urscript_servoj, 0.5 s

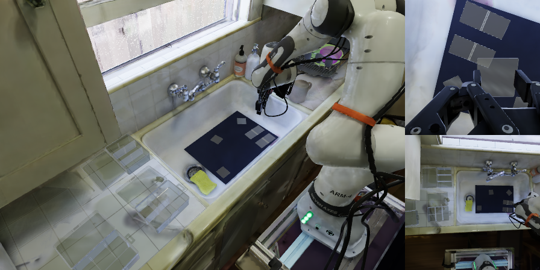R joints -45 32 12 -123 -17 155 -39, 481 -296 29, 0 -2 -100, -33 94 -2, 45. Camera -49 565 868, 51 -46 -73, -67 -74 0
servoj([-0.7810, 0.5649, 0.2124, -2.1387, -0.2917, 2.7081, -0.6836])
rq_move(124)

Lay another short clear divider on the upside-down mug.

servoj([-0.9030, 0.4810, 0.1880, -1.9865, -0.1386, 2.4715, -0.6810])
rq_move(239)
